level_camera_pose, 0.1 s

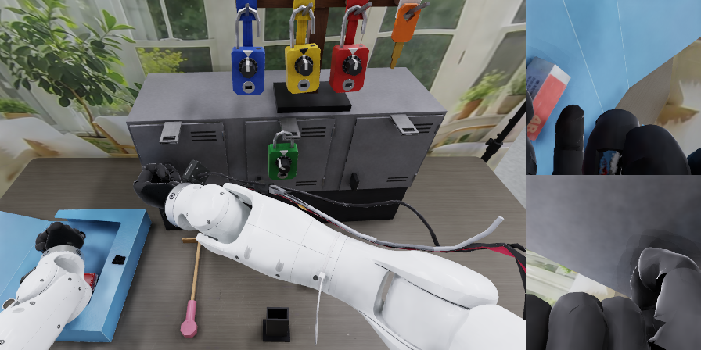R -214 459 494, 0 21 98, 100 0 0, 0, tips -18 -150 191, -13 -144 183, -16 -120 109, -5 -119 103, 9 -115 89. L -496 675 414, -51 86 -5, -33 -14 93, 27, tips -33 155 178, -19 179 175, -9 140 101, 4 137 77, 16 137 66. Camera 697, 0 69 73, 100 0 0
R446615374500521598600500500000t500500500i500500500m500500500r500500500l500500500 L376669354449586495467486593027t500500500i500500500m500500500r500500500l500500500

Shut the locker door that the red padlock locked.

R448615371501521598600500499023t494505503i498495504 L376665354449586495467486593029t501501500
